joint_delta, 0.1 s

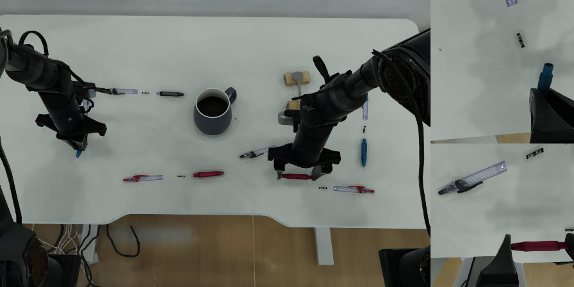R joints 28 129 -49 14 24 19, 225 -157 48, -18 3 -98, -6 -100 -2, 70. L joints 4 127 -58 6 32 6, 298 326 52, -15 3 -99, -17 -99 0, 10. Camera -62 24 826, 42 0 -91, -1 -100 0

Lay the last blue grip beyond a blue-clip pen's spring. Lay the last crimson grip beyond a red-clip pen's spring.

R507520500490481525490 L516514504474498436491
